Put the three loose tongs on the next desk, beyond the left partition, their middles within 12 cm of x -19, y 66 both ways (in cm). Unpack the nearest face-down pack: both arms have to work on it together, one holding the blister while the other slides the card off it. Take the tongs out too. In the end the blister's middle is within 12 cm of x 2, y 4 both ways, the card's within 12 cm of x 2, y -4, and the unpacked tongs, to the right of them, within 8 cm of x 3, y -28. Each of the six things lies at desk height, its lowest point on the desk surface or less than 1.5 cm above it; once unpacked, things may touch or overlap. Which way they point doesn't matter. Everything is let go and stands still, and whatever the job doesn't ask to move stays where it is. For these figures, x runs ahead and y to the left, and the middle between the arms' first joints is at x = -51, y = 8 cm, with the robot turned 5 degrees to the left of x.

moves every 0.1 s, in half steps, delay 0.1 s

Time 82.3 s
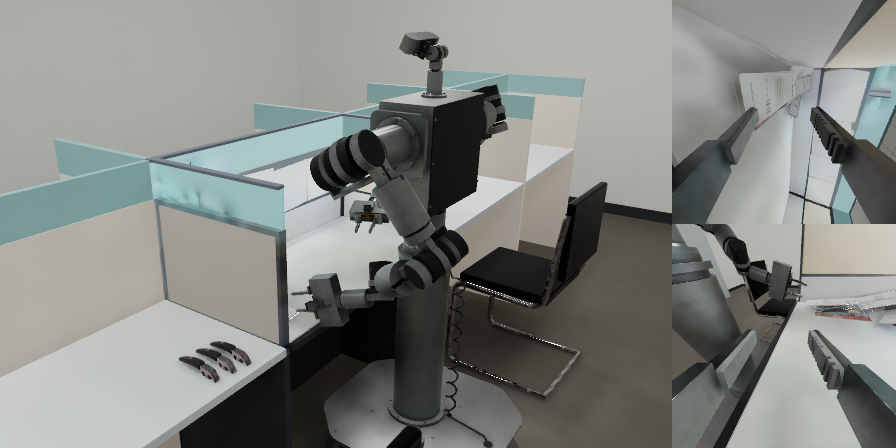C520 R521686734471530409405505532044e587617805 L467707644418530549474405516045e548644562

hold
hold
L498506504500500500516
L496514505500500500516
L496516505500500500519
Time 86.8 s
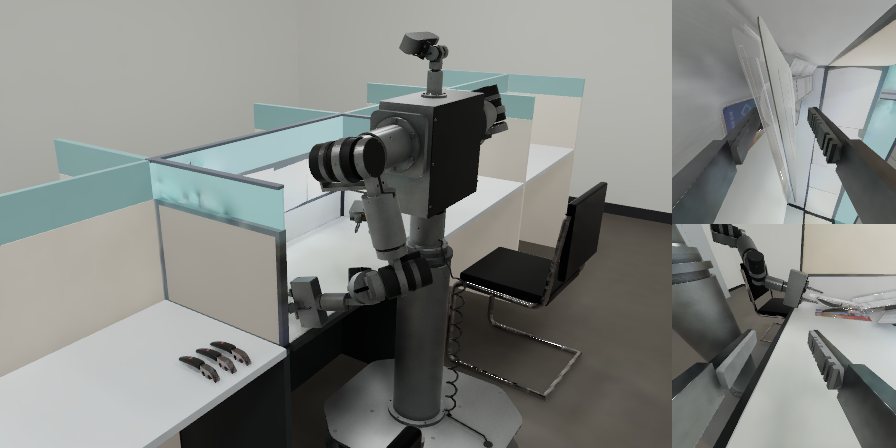C520 R521686734471530409405505532044e587617805 L452714656417526549477404513039e525656569

L500500500500500500495
L500500500500500500495
L500500500500500500495
L500500500500500500495
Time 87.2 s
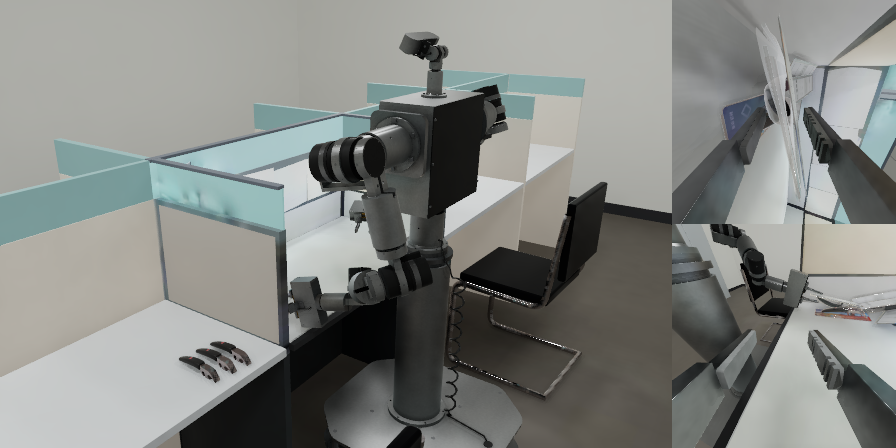C520 R521686734471530409405505532044e587617805 L452714656417526549477404513032e525656569

L500500500500500500495
L500500500500500500495
L500500500500500500495
L500500500500500500495
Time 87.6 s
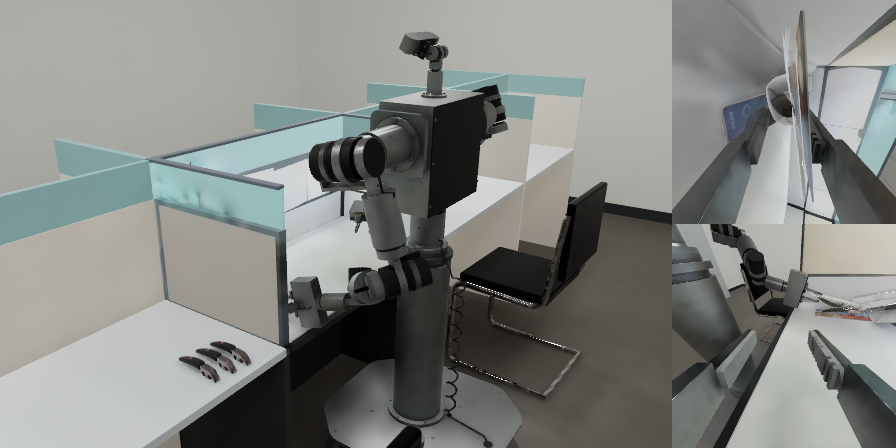C520 R521686734471530409405505532044e587617805 L452714656417526549477404513026e525656569

L500500500500500500495
L500500500500500500495
L505500496500500500507
L510500493
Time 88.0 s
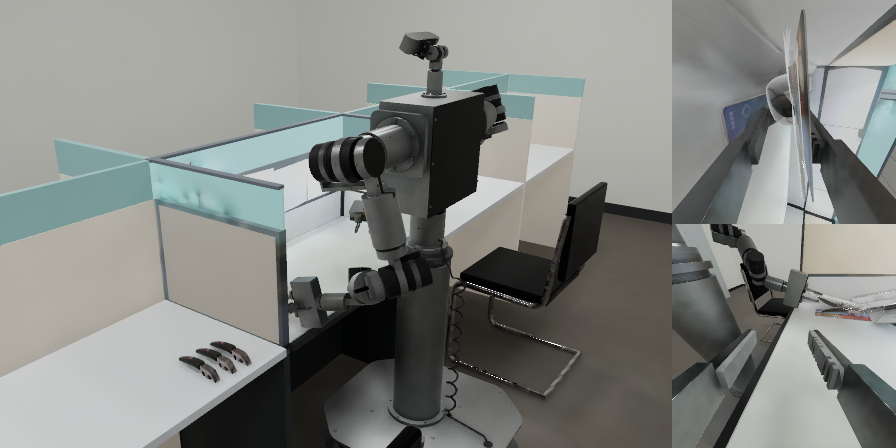C520 R521686734471530409405505532044e587617805 L452714656417526549477404513026e525656568

L510500493
L509498496e491500491
L508498497e490500493
L505498496
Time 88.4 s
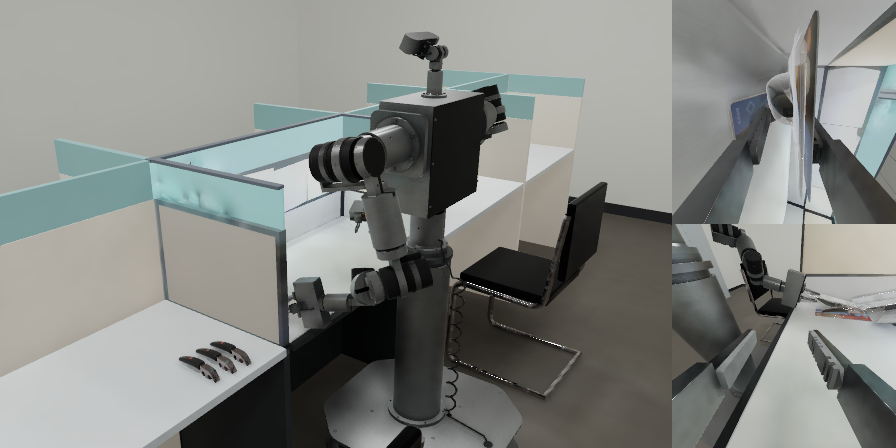C520 R521686734471530409405505532044e587617805 L455714655417526549477404513024e525656567

L505498496
L506498495
L505496496
L505498496
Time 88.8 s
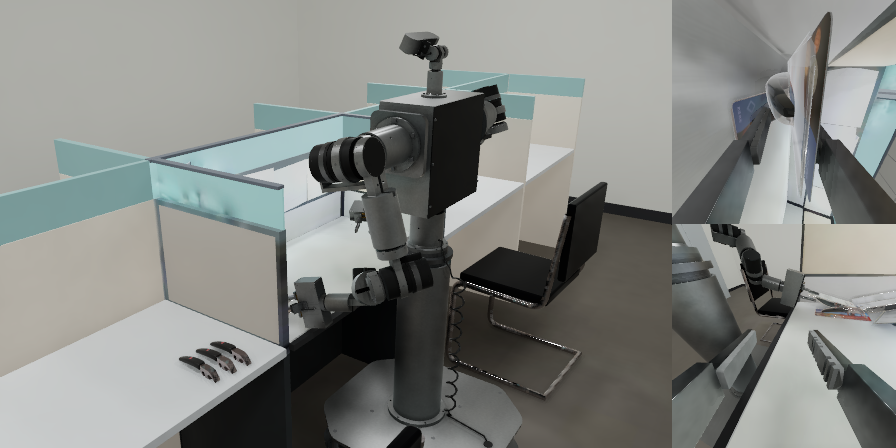C520 R521686734471530409405505532044e587617805 L455713654417526549477404512024e525656566

L505498496
L505488496
L505480496501500502500
L503490498
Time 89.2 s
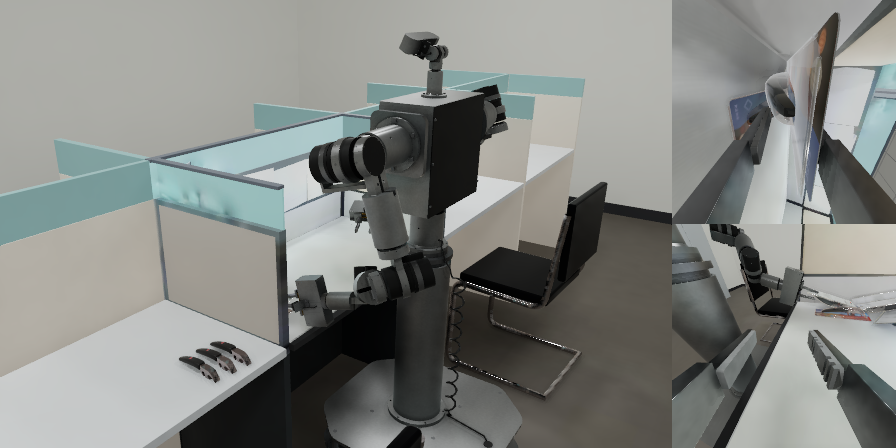C520 R521686734471530409405505532044e587617805 L456711653417526549477403512024e526655565

hold
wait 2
L502488499504500505500
L502478499504500509500
L502478499504500509500
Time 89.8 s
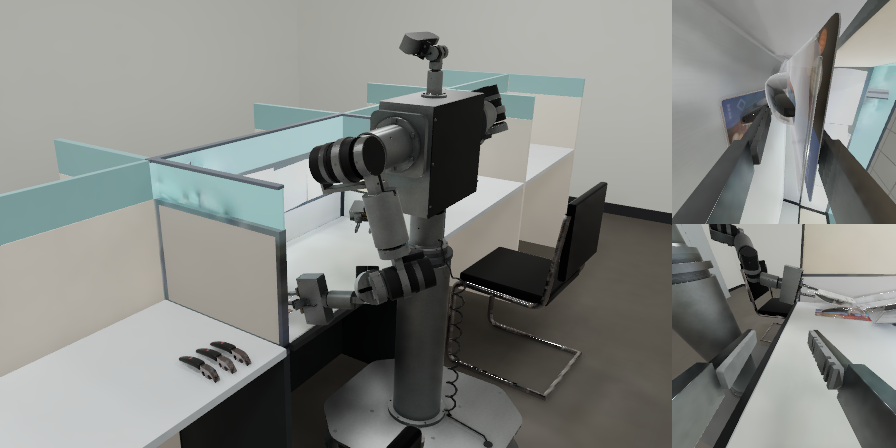C520 R521686734471530409405505532044e587617805 L457708653416522550480403510024e527655564

L503478500507500510500
L503478500505500511500
L502476499504500509500
L502486499
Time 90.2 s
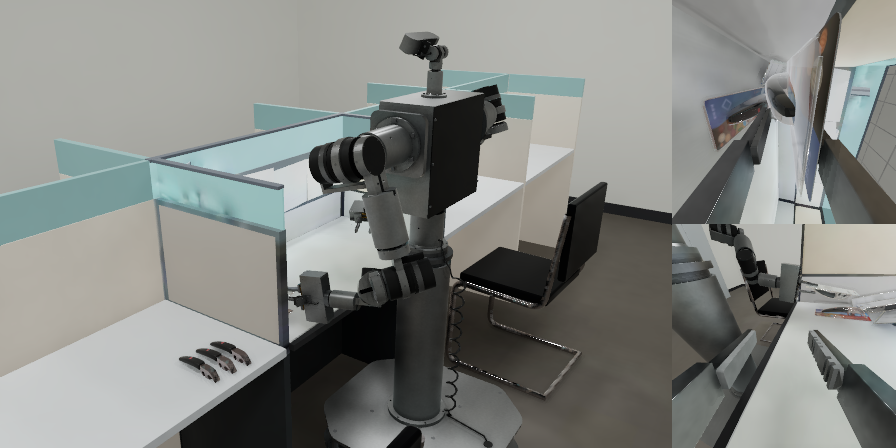C520 R521686734471530409405505532044e587617805 L457704653415514550487401507024e526655564

hold
hold
hold
L501496509504504502500e494502502
L505482534509512506500e482506506
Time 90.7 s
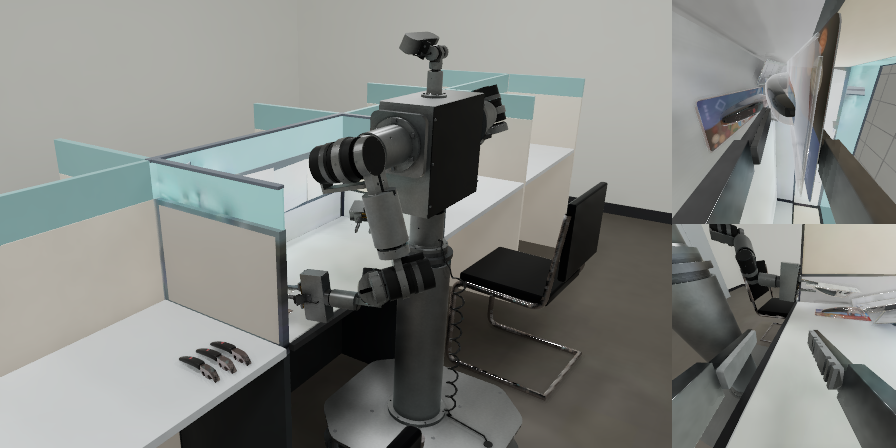C520 R521686734471530409405505532044e587617805 L458702653415512551489401505024e525655564

L514464564514522509500e468510511
L528450589524532512500e452514515
L543444600528542514500e441514521
L560442602526552516500e434512521
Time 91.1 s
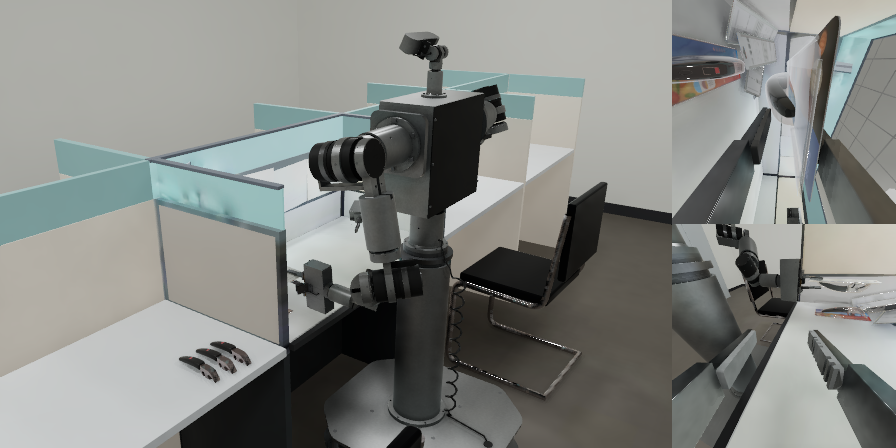C520 R521686734471530409405505532044e587617805 L463694669427498568495400492024e518657567

L576448598523558515500e425510523
L591460584519564513500e423506527
L600476566515566511500e421500528
L601496543508566511500e424496528
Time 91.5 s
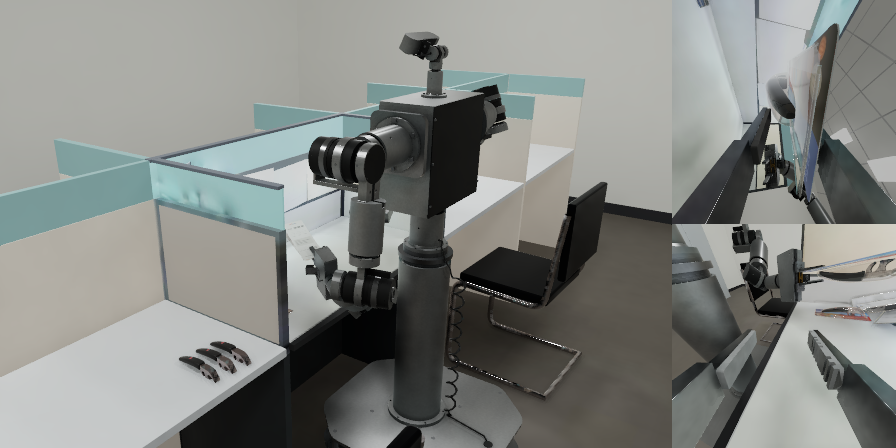C520 R521686734471530409405505532044e587617805 L481684688465478591496403475024e502659571

L591514523500564510500e429492525
L577530503494556509500e434490521
L563538488490548507500e444488518
L547540483489540505500e455488513
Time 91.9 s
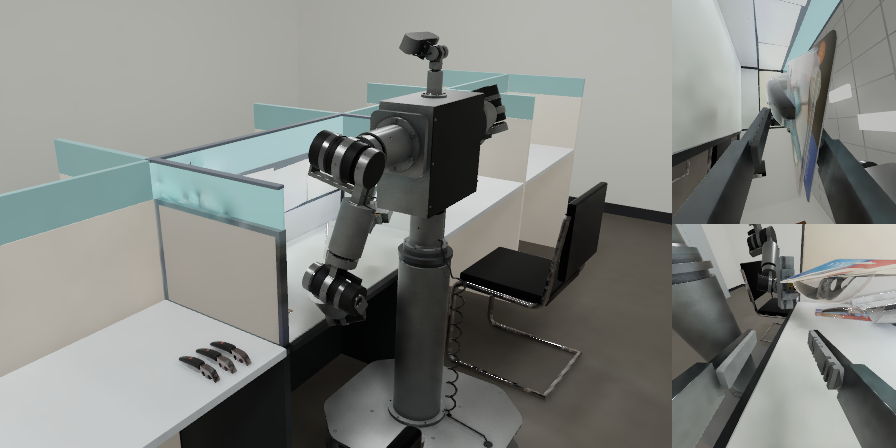C520 R521686734471530409405505532044e587617805 L501688692511478597490403479024e487657577

L530534483489528505500e468492511
L515520489492516503500e481494504
L505508496498506501500e495498504
hold
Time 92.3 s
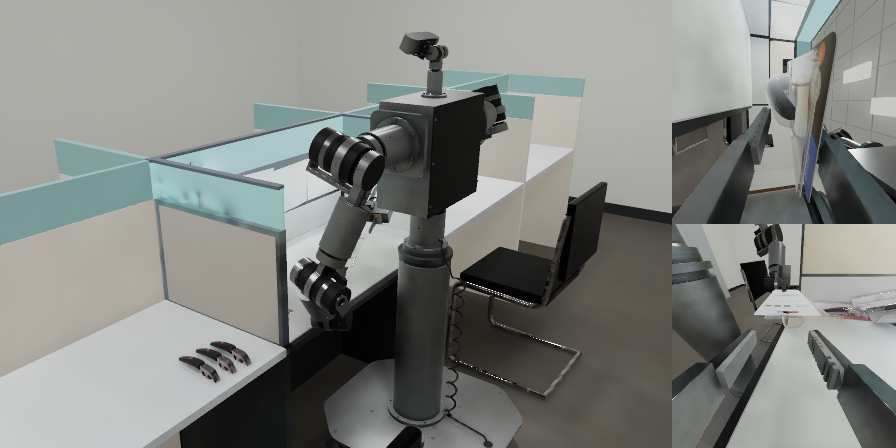C520 R521686734471530409405505532044e587617805 L506694689529485594490401487024e481655578

hold
hold
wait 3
R502502499498500501508 L502500499
R500506497497500502508 L503500498500504500500
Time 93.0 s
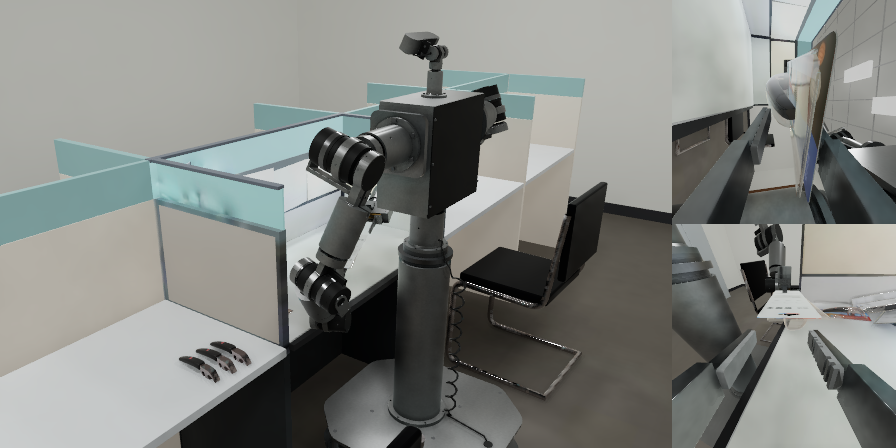C520 R521686734471529409405505531046e587618805 L506695689529485594491401487024e481655578

R499506496 L503502498
R499504496496502501500e515524494 L502502499501504502500
R500504497e520528493
R502506496 L502500499
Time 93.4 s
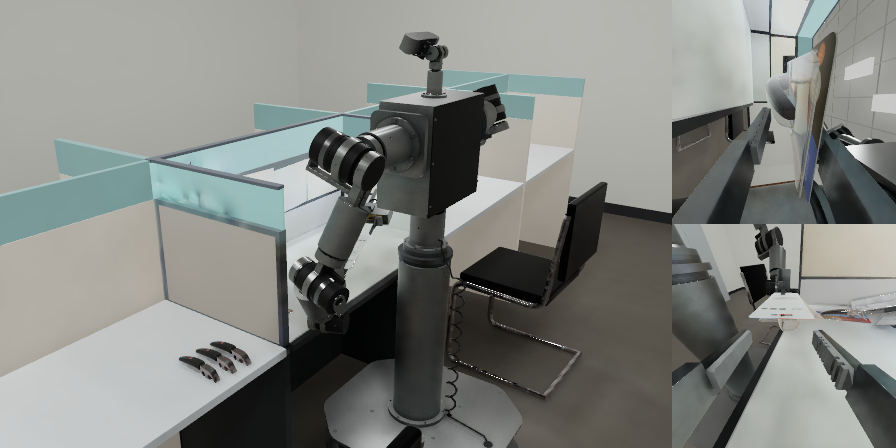C520 R521687733470527408405505532051e588621803 L506695688532485594491401488024e480655579

R500504497498500501500 L502500499500502500500
R500504497496500501508 L502500499
R500504497496500501508 L502502499500504500500
R500502497
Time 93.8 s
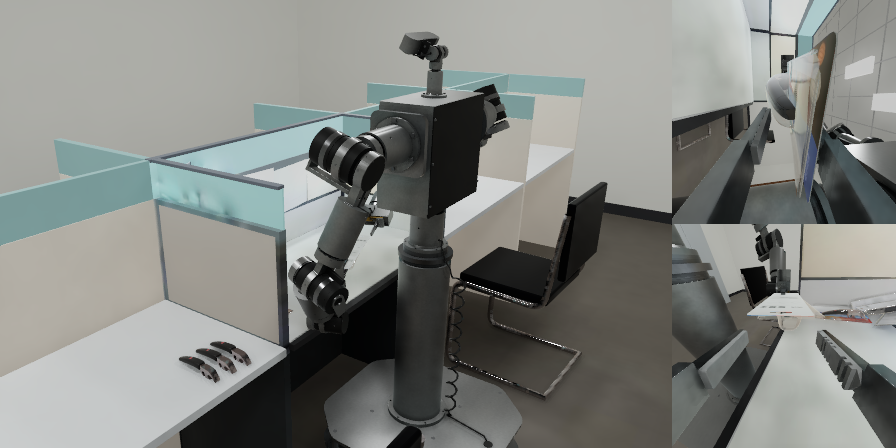C520 R521688733470525408405505532058e589624802 L507695688533485593490401488024e480655580

R500504497498500501500e512518493 L502500499
R500504497497502502500e515522489 L503502498501504502500
R502506496 L503504498
R500504497 L502502499500504500500
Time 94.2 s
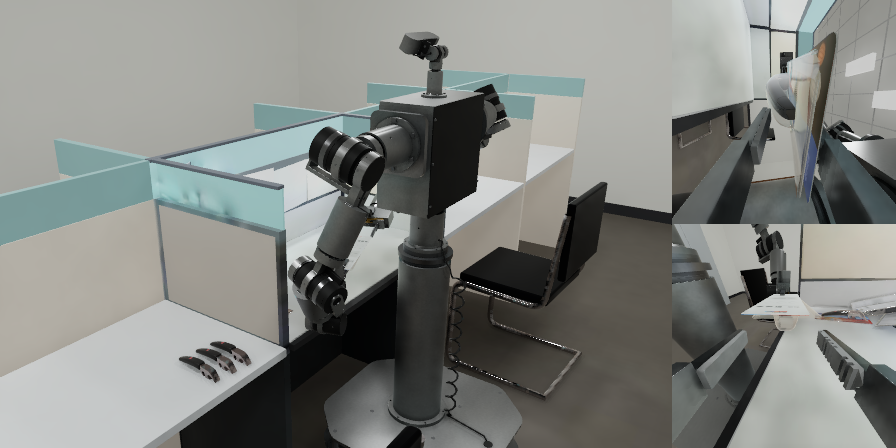C520 R521689733469523408406505533059e590627800 L507696688535485593491401487024e480655580

R500504497496500501500
hold
hold
hold
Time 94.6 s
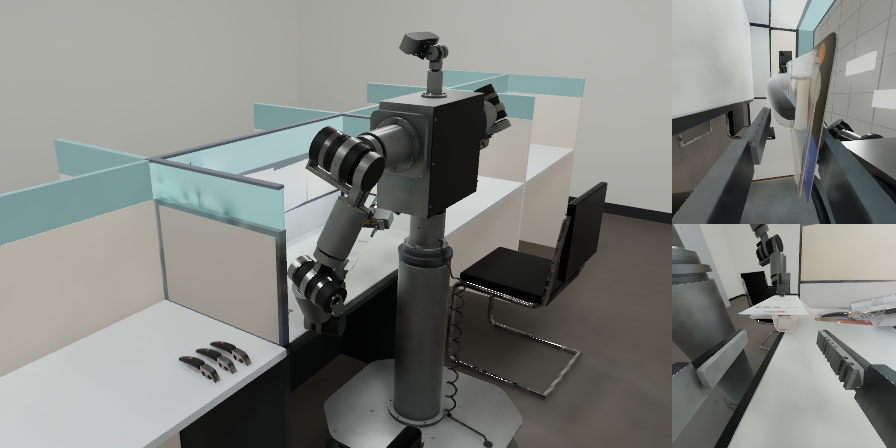C520 R521689732469521407406505533059e590629799 L507696688536485592491401487024e479655581

hold
hold
R497508492495500504500
R494516485491498504500
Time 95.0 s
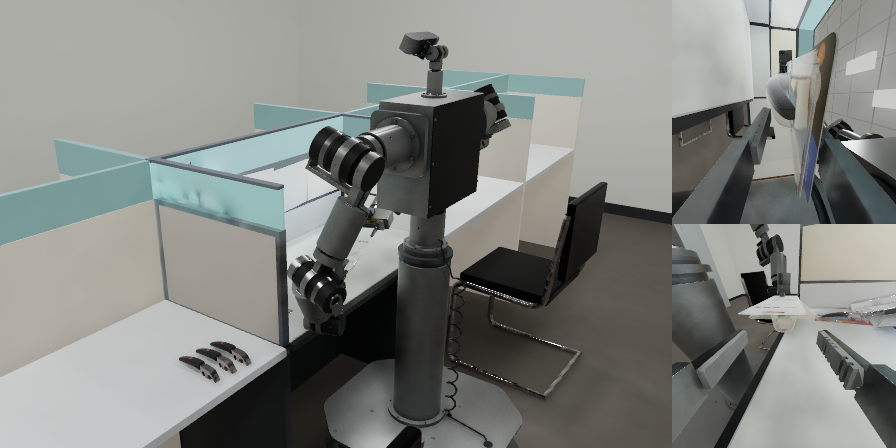C520 R520689732469520407406505533059e590629798 L507696688536485592491401488024e479655581

R497510485493498500500
R496506481496500501500
R495508479497500502500
R494508475
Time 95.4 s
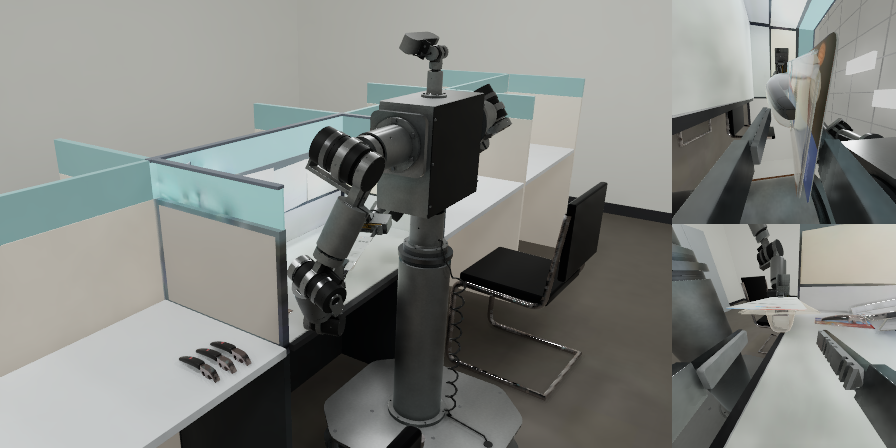C520 R519692729469516406405504532059e587635790 L507696688536485592491401488024e479655581

R491506474
R495502484
R498502487
R494502482
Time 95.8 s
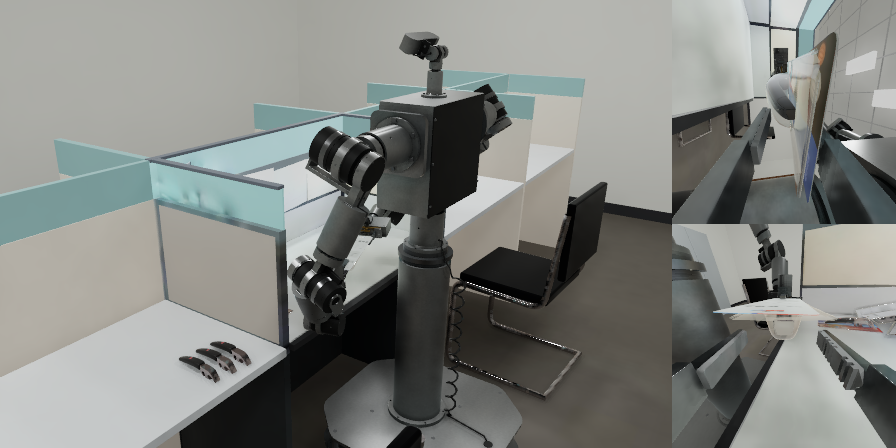C520 R518692724470515406405505531059e586636786 L507696688536485592491401488024e479655581

R494502485
R495502486
R495502484
R497502485
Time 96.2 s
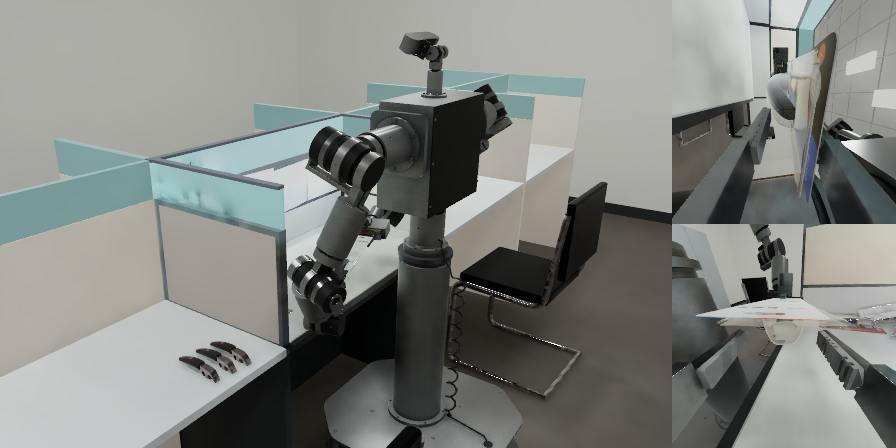C520 R517693721470515406405505531059e585637785 L507696688536485592491401488024e479655581

R496502488
R496502491
R496502491
R497502490
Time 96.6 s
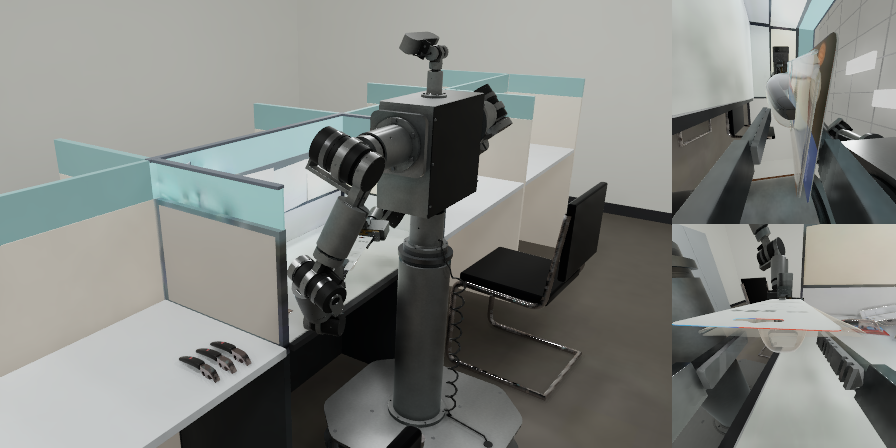C520 R516693718470515406405504531059e585637784 L507696688536485592491401488024e479655581

R499502491
R497500492
R497500492
R499500496
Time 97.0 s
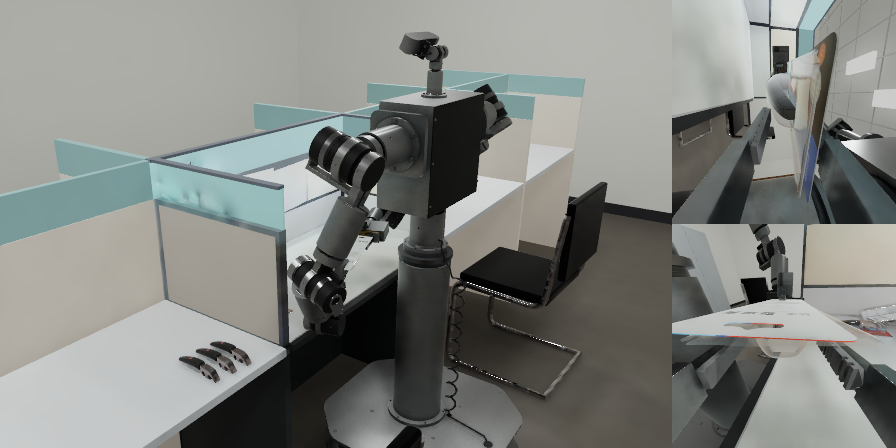C520 R516693717470515406405504531059e584637783 L507696688536485592491401488024e479655581

R499500496
R499502496
R498502497
R498502494
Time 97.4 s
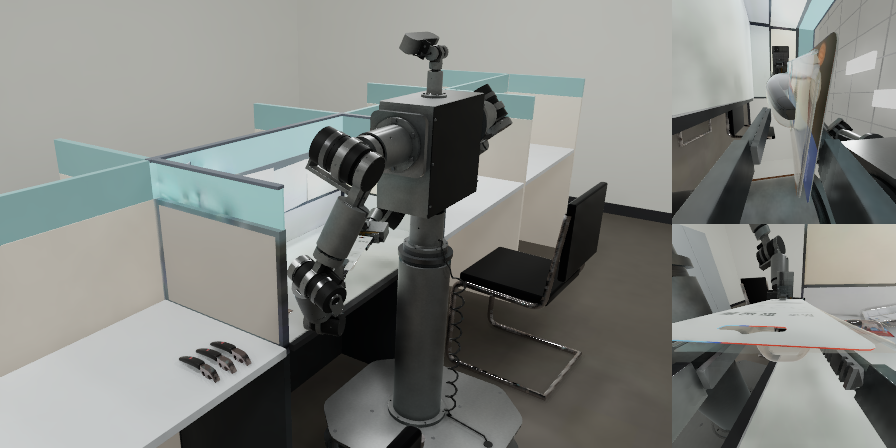C520 R515694716470515406405504531059e584638782 L507696688536485592491401488024e479655581

R499500496
R499500496
R499500496
R498500497
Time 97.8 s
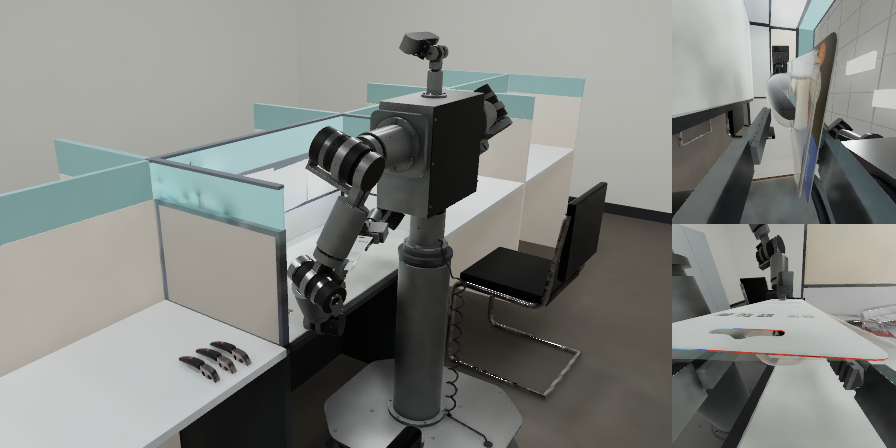C520 R515694715470515406405505531059e584638781 L507696688536485592491401488024e479655581

R498502497e503508490
R499502496
R501500494
R499500496
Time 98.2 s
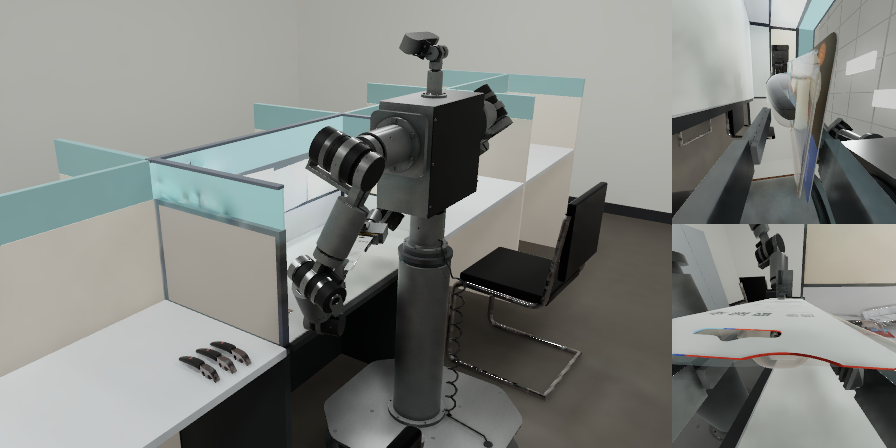C520 R515694714469515406405504532059e584639780 L507696688536485592491401488024e479655581

R498500494
hold
R500500500499500498460
R500500500499500498460
